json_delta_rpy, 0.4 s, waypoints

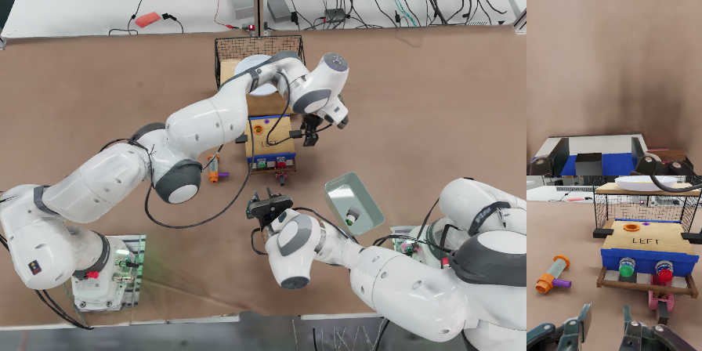R 174 12 98, 85 16 -50, 19 -98 0, 36. L 383 -143 96, -3 11 -99, -100 -6 2, 63. Camera -185 17 1055, 40 -1 -91, -4 -100 -1

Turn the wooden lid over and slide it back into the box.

{"right": {"position": {"x": 0.0, "y": 0.1, "z": 0.0}, "rotation": {"roll": 0.0, "pitch": 0.0, "yaw": -0.1}, "grip": 0.42}, "left": {"position": {"x": 8.6, "y": 0.4, "z": 3.2}, "rotation": {"roll": 0.4, "pitch": -2.1, "yaw": 0.7}, "grip": 0.75}}
